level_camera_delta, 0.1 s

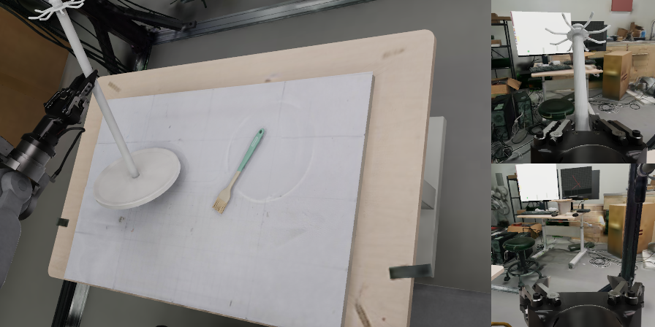R 155 730 240, -8 26 96, 100 1 8, 88. L -777 592 526, 42 25 87, 90 0 -44, 19. Camera 869, -53 78 33, 83 56 0

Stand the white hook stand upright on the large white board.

L479487462515492494481
